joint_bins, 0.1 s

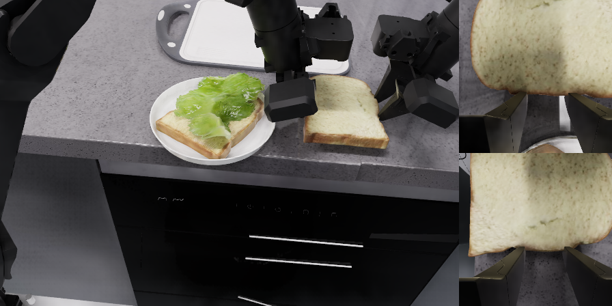R joints 7 97 76 -65 -22 -81, 308 -188 39, 3 39 -92, 100 -2 2, 35. L joints -46 119 107 -59 12 43, 307 -71 35, 7 -37 -93, -100 0 -7, 35. Camera -177 6 420, 69 3 -72, 8 -100 3

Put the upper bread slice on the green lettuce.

138 125 137 121 130 145 103 134 122 132 116 131 139 104
